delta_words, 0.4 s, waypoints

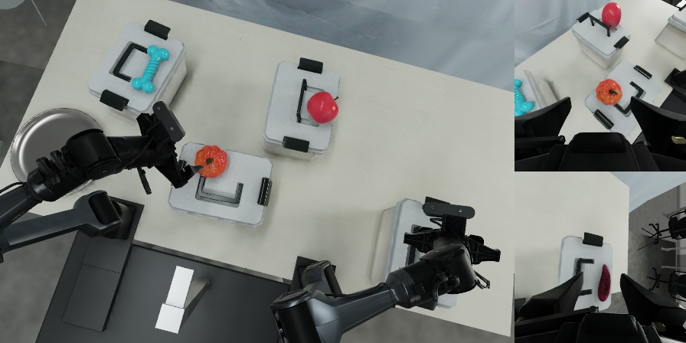R 462 717 31, 52 82 24, 85 -48 -23, 61. L -105 706 217, 51 81 31, 52 0 -86, 100. Camera 981, 7 97 23, 100 -7 0

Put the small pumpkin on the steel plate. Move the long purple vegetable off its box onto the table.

R right 59 down 27 near 63 tipnear 11 ccw 1 tipleft 12 close 1 L right 24 down 31 near 10 tipnear 5 cw 5 tipleft 9
